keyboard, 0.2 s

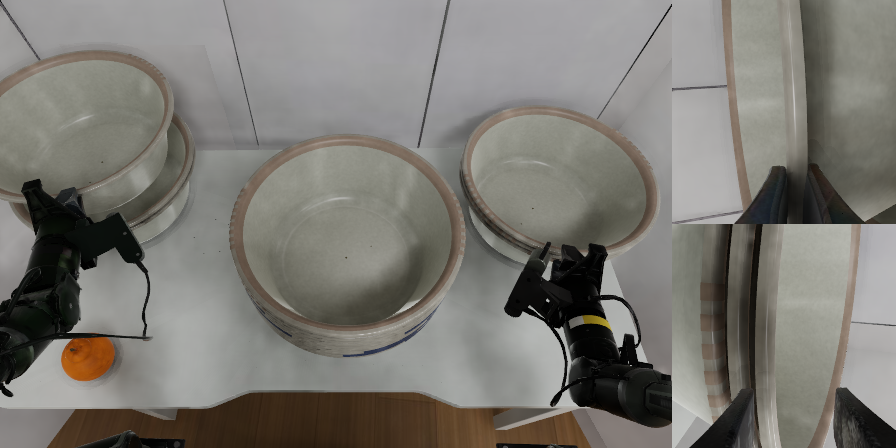R 367 627 309, 22 35 91, 9 -94 34, 30. L -417 540 374, -31 25 91, 8 97 -24, 7. Camera 804, -1 86 51, 100 1 0

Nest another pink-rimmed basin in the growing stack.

R> w2 x1 L> r11 x7
